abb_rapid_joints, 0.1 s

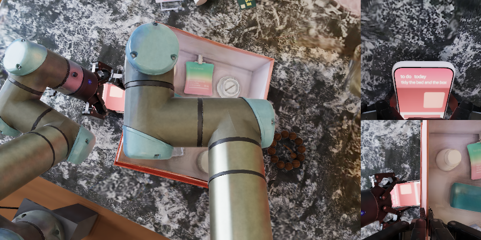R joints 114 -78 101 -116 -79 -166, 440 146 183, -4 19 -98, 18 -96 -19, 4. L joints 84 -77 139 -163 -114 64, 424 230 25, 13 -41 -90, 95 31 0, 78. Camera 305 -24 959, 15 7 -99, 42 -91 0
T_ROB_R: MoveAbsJ [113.5,-77.9,100.6,-115.7,-78.7,-166.2], vmax, fine, tool0;
T_ROB_R: g_MoveTo 4.4;
T_ROB_L: MoveAbsJ [84.0,-77.0,138.7,-163.0,-113.9,64.0], vmax, fine, tool0;
T_ROB_L: g_MoveTo 78.3;

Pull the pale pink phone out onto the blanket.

T_ROB_R: g_MoveTo 0.0;
T_ROB_L: MoveAbsJ [86.3,-77.0,138.3,-161.7,-114.3,66.4], vmax, fine, tool0;
T_ROB_L: g_MoveTo 38.0;
